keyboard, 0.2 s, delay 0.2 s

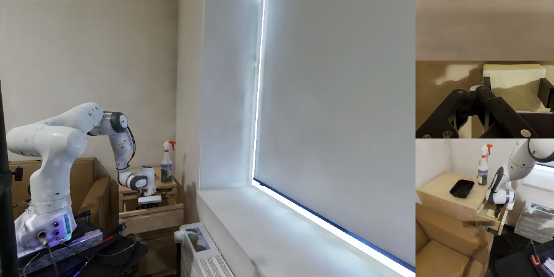R -368 696 1251, 0 100 -1, -93 -1 -36, 58. Camera 534, 0 13 99, 100 -3 0

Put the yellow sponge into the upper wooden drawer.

> d1 f5 s1 x40
